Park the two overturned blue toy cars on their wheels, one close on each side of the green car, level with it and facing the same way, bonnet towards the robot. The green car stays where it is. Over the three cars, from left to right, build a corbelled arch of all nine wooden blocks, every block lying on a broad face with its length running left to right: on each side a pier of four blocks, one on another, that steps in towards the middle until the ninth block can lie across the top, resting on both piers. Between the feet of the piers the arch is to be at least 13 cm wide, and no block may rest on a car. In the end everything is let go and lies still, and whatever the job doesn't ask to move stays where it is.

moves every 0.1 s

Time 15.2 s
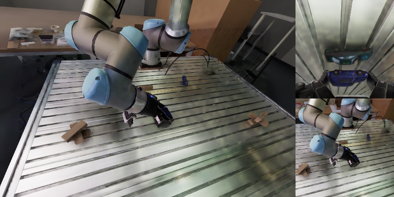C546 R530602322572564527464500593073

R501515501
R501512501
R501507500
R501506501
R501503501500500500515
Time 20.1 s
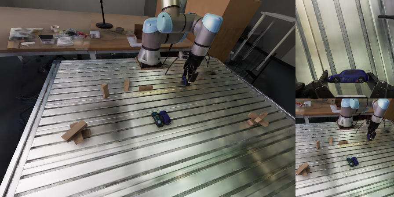C546 R565607388500600500497500600073

R498490498500499500460
R497482497500497500460
R488471484499481501490
R480467474500467502490
R471474463499453503490
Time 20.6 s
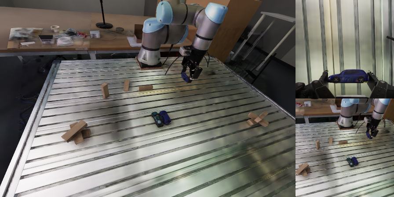C546 R560597381498600499469500595073

R468484461499450503490
R466494459498447503490
R466496459498447502490
R467498459497447502490
R467498459497447501490
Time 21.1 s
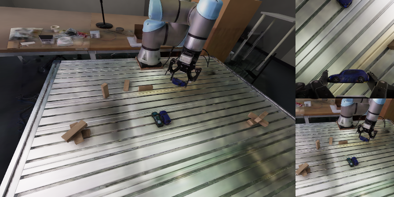C546 R544594363497600493408500540073

R467498459497447501490
R467498459497447500490
R467498459497447500490
R467498459497447499490
R467499459497447499490
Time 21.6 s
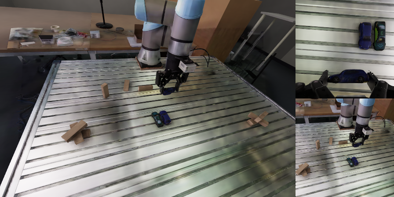C546 R531594346504599489406500465073

R467499459497448498490
R467500459498447497490
R467500460498447497490
R467502460499447497490
R467504461499448497490
